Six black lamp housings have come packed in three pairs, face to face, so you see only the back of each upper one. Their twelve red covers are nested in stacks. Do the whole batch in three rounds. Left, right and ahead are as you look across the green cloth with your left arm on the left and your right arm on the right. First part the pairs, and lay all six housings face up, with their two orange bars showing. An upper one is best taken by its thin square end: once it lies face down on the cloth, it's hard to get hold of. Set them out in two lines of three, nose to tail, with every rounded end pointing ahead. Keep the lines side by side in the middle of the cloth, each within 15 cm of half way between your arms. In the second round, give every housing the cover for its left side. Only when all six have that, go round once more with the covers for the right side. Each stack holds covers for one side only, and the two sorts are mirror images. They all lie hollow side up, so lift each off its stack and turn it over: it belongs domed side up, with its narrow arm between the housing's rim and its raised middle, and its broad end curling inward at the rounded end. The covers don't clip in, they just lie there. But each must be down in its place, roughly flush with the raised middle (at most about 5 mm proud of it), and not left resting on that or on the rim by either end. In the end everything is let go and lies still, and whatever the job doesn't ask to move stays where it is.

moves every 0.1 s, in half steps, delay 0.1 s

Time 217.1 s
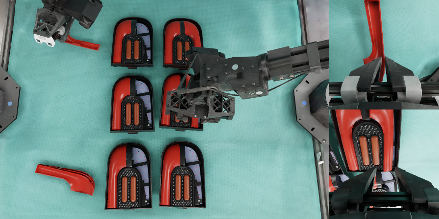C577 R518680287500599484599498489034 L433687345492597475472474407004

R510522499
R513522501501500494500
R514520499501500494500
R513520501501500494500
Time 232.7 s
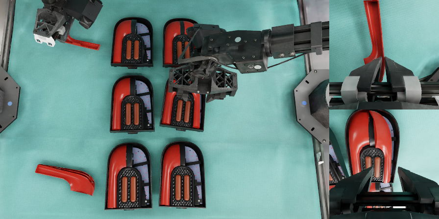C577 R520677299502599485600496491046 L433687345492597475473474407004

R506502475
R504502482
R503504488
R502504492
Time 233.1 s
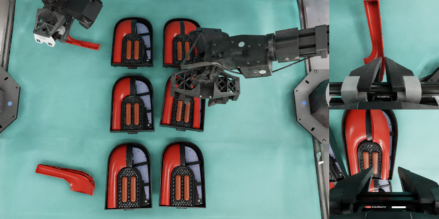C577 R521677297502599485600497491046 L433687345492597475473474407004

R501504494
R501504494
R501504494
R501504494
R500504493
R499504497
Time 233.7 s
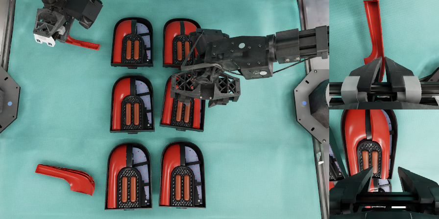C577 R521677296502599485600497491046 L433687345492597475473474407004

R503504499
R500504500
R500504500
hold
R500506488499500497495
R498508476499498497495
R497510463500498500489
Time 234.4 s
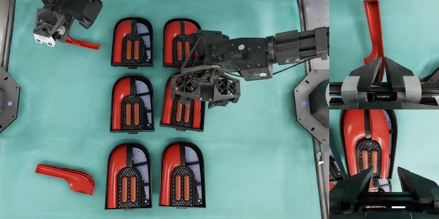C577 R521677295503599485600496491043 L433687345492597475473474407004

R494510459500496500491
R496510465500496500495
R497510477
R496512484
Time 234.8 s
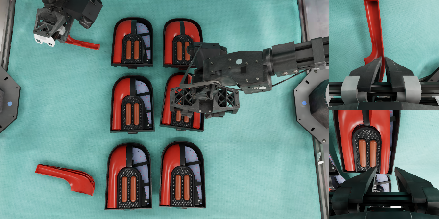C577 R521679289503599485600496494034 L433687345492597475473474407004

R497514489
R497516489
R500516488
R501514491
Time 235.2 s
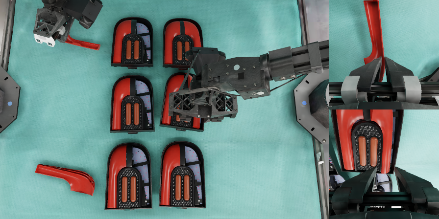C577 R520681287503599485600496494034 L433687345492597475473474407004

R500514496
R502518497
R501514498
R501508498
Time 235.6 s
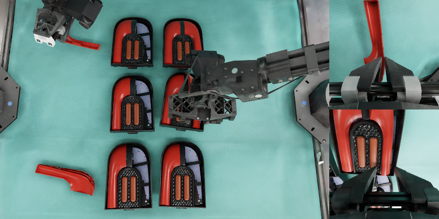C577 R520683286503599485600496494034 L433687345492597475473474407004

R501506498
R501506498
R501506498
R501506498
R501506498
R501506498
R501506498
R501506498498500499467
R501506498498500499467
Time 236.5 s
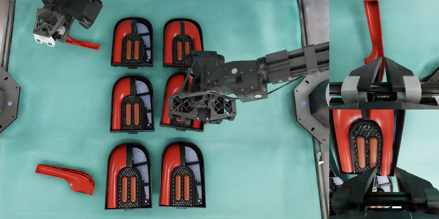C577 R520683286503599485600497494027 L433687345492597475473474407004

R503504499499500497481
R500504500500500500488
R500506500500500500488
R500504500500500500488
R499500502
R500496500
R500492500
R499486502
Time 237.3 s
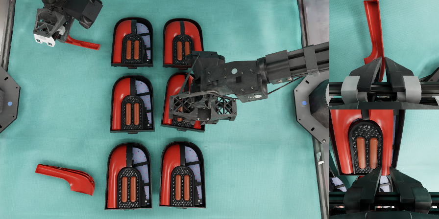C577 R521683286503599485600495494013 L433687345492597475473474407004

R497486501
R496488500
R494488499
R493488500
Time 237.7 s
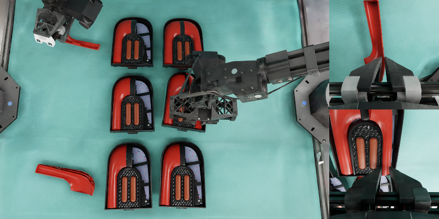C577 R521683286504599485600495494012 L433687345492597475473474407004

R493488500
R494488499
R494488499
R493488500
R495492501
R497496501
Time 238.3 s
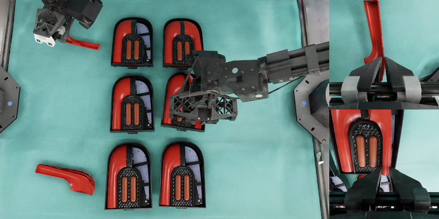C577 R521682286504599485600495493012 L433687345492597475473474407004

hold
hold
R502500501
R506500501
R509500501500504500490
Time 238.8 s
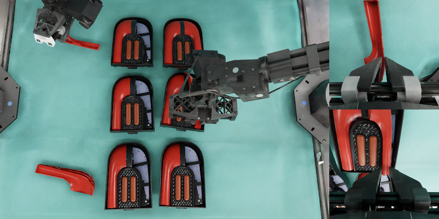C577 R521681286503599485600496494012 L433687345492597475473474407004

R511504502
R513508501
R511508502
R511508502
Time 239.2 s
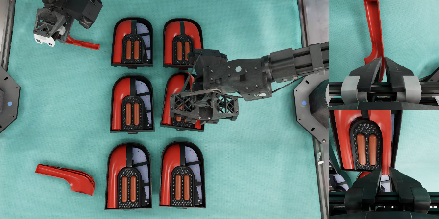C577 R521680286502599485600497492012 L433687345492597475473474407004

R509508501
R509508501
R506508501
R506506501
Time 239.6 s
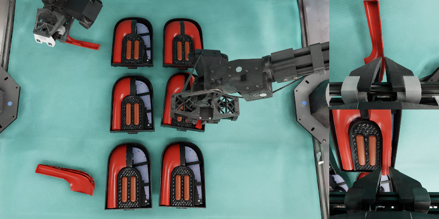C577 R521681286502599485600496492011 L433687345492597475473474407004

R504504500
R503502502
hold
hold
